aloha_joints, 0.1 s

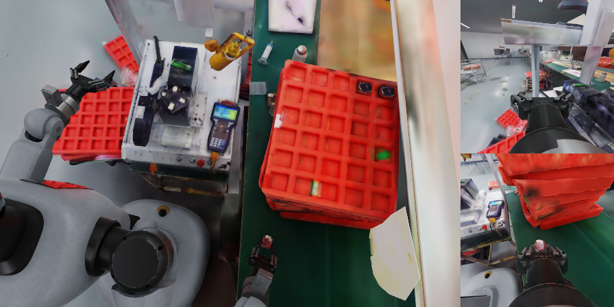R joints -152 73 69 117 40 -6 -18, 87 -493 52, 66 -12 -74, -18 -98 -1, 34. L joints 85 -77 -33 -116 -12 26 4, 537 214 170, 95 -15 -28, -16 -99 2, 102. Camera 68 -357 1116, 27 5 -96, 24 -97 1
[1.491, -1.351, -0.584, -2.022, -0.216, 0.450, 0.075, 1.00, -2.647, 1.279, 1.209, 2.036, 0.692, -0.097, -0.308, 0.34]

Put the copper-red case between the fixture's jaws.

[1.491, -1.351, -0.584, -2.022, -0.216, 0.450, 0.075, 1.00, -2.674, 1.314, 1.167, 2.080, 0.635, -0.047, -0.309, 0.00]
